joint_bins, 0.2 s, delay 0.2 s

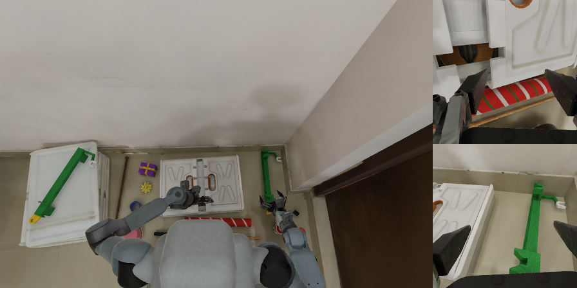R joints -119 54 44 114 31 -3 -11, 314 -328 241, 80 23 -55, 27 -96 -1, 101. L joints 46 -49 32 -102 -114 29 -42, 279 4 122, 4 -50 -87, 6 -86 50, 69. Camera 65 -25 1568, 37 -1 -93, 0 -100 2

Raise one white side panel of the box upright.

128 128 128 128 128 128 128 255 129 120 132 143 138 127 139 177
